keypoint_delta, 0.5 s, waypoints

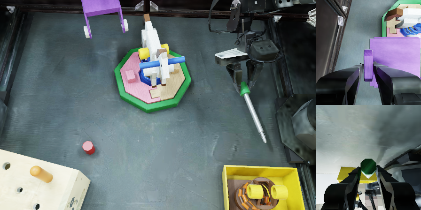R 266 628 362, 19 73 -66, 97 -1 26, 26. L -136 448 555, 34 94 9, 25 1 -97, 12. Camera 699, 4 90 44, 100 -5 0

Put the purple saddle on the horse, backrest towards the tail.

R500500500525500506475501493 L597438449496500509503500487
